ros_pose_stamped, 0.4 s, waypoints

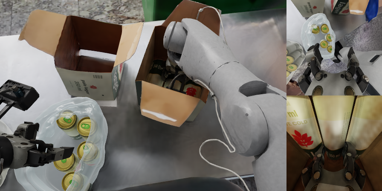R 556 -149 36, 0 0 -100, 42 91 0, 56. L 315 178 331, 24 -49 -84, -48 -81 34, 85. Camera 180 7 912, 35 -4 -94, -12 -99 0
right_pose: {position: {x: 0.5562, y: -0.1486, z: 0.0358}, orientation: {x: -0.213, y: -0.977, z: 0.001, w: 0.000}}
right_gripper: {position: 0.0562}
left_pose: {position: {x: 0.3147, y: 0.1780, z: 0.3313}, orientation: {x: 0.935, y: -0.213, z: 0.178, w: 0.220}}
left_gripper: {position: 0.0852}

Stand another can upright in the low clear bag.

right_pose: {position: {x: 0.5602, y: -0.1517, z: 0.0351}, orientation: {x: -0.212, y: -0.977, z: -0.003, w: 0.002}}
right_gripper: {position: 0.0687}
left_pose: {position: {x: 0.3144, y: 0.1778, z: 0.3311}, orientation: {x: 0.937, y: -0.208, z: 0.174, w: 0.221}}
left_gripper: {position: 0.0857}
